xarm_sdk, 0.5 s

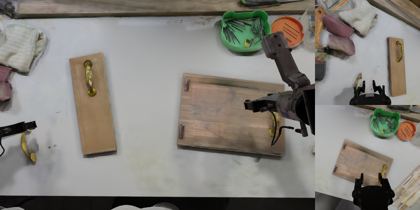R 405 -116 151, 28 20 -94, 56 -83 -1, 51. L 160 458 66, 37 -11 -92, 51 -81 30, 26. Camera 141 43 866, 24 11 -97, 32 -95 -3
right.set_servo_cartesian([405.5, -115.7, 151.3, -179.4, -20.0, 33.9])
right.set_gripper_position(618)
left.set_servo_cartesian([160.0, 457.7, 66.4, 162.0, -13.8, 36.8])
left.set_gripper_position(313)

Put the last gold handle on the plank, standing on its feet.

right.set_servo_cartesian([405.6, -115.8, 151.5, -179.4, -20.0, 33.9])
left.set_servo_cartesian([129.9, 469.8, 56.5, 166.9, -12.3, 35.8])
left.set_gripper_position(303)
